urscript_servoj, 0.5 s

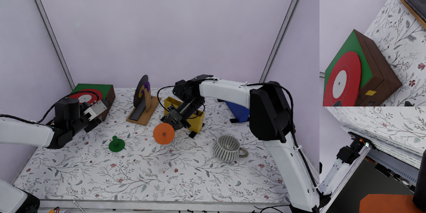R joints 39 133 117 -71 -66 52, 266 7 160, -57 73 -38, -45 -67 -59, 20. L joints -19 84 31 31 -11 46, 399 301 138, 92 -11 -39, -37 -59 -72, 58. Camera -166 -6 654, 76 3 -65, 3 -100 -2
servoj([0.6726, 2.3257, 2.0384, -1.2329, -1.1536, 0.9004]) # right
rq_move(202) # right
servoj([-0.3252, 1.4624, 0.5358, 0.5469, -0.1862, 0.8092]) # left
rq_move(97) # left

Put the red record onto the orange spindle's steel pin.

rq_move(255) # right
servoj([0.0429, 1.5702, 0.4810, 0.7676, 0.1349, 1.5379]) # left
rq_move(72) # left
